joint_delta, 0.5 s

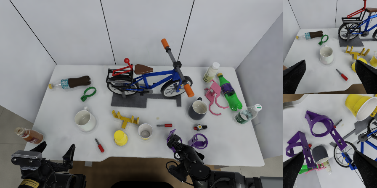R joints 85 63 -28 -46 62 -35, 151 -162 163, 64 5 -77, 45 79 42, 100. L joints -3 1 -31 -1 61 1, 108 297 270, 87 -7 -48, -7 -100 1, 100. Camera 1 -6 850, 49 2 -87, 3 -100 -1

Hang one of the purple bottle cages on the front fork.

R578635526445486449500
